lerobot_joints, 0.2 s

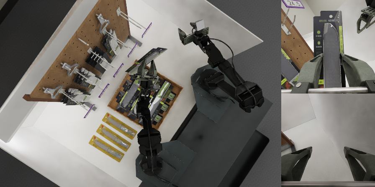R joints -29 -37 60 3 10 3, 288 -433 272, 75 -35 -56, -48 -87 -9, 68. L joints -48 26 26 17 -67 23, 344 -157 293, 44 -87 23, -70 -49 -52, 38. Camera 251 54 1436, 3 -4 -100, -82 -57 0
{"right_j1.pos": -29.4, "right_j2.pos": -37.3, "right_j3.pos": 60.2, "right_j4.pos": 2.5, "right_j5.pos": 9.7, "right_j6.pos": 2.8, "right_grip.pos": 100, "left_j1.pos": -47.7, "left_j2.pos": 26.1, "left_j3.pos": 25.7, "left_j4.pos": 16.6, "left_j5.pos": -66.7, "left_j6.pos": 22.6, "left_grip.pos": 56}

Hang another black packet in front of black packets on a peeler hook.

{"right_j1.pos": -29.4, "right_j2.pos": -37.3, "right_j3.pos": 60.2, "right_j4.pos": 2.5, "right_j5.pos": 9.7, "right_j6.pos": 2.8, "right_grip.pos": 100, "left_j1.pos": -52.5, "left_j2.pos": 29.5, "left_j3.pos": 24.5, "left_j4.pos": -0.4, "left_j5.pos": -70.4, "left_j6.pos": 28.2, "left_grip.pos": 0}
